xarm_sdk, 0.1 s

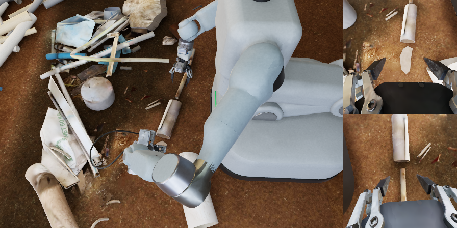R 202 -211 100, 11 39 -91, 96 -27 0, 76. L 323 160 135, -9 -54 -84, -99 16 0, 98. Camera 226 683 1304, 1 -51 -86, -100 -2 0
right.set_servo_cartesian([201.7, -211.3, 100.1, 179.8, -24.2, 74.2])
right.set_gripper_position(636)
left.set_servo_cartesian([323.1, 159.7, 134.6, 179.9, -33.0, -99.3])
left.set_gripper_position(822)

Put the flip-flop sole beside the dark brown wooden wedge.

right.set_servo_cartesian([208.3, -189.5, 101.2, 179.6, -25.1, 74.4])
right.set_gripper_position(697)
left.set_servo_cartesian([328.8, 174.3, 135.8, 179.8, -33.0, -98.7])
left.set_gripper_position(828)
